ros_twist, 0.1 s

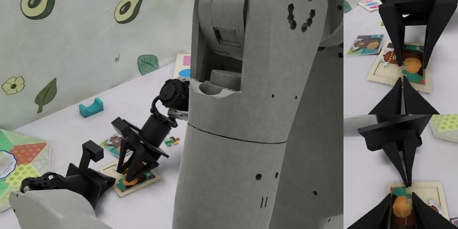R 370 171 33, 0 74 -68, 99 -8 -8, 34. L 382 206 17, 12 -89 -45, -99 -13 -1, 4. Camera -329 611 823, 61 -51 -61, -64 -77 0

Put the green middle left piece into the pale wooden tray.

right_twist: {linear: {x: 0.055, y: -0.127, z: 0.015}, angular: {x: 0.00, y: 0.01, z: -0.13}}
right_gripper: {position: 0.039}
left_twist: {linear: {x: 0.000, y: 0.000, z: 0.000}, angular: {x: 0.00, y: 0.00, z: 0.00}}
left_gripper: {position: 0.004}
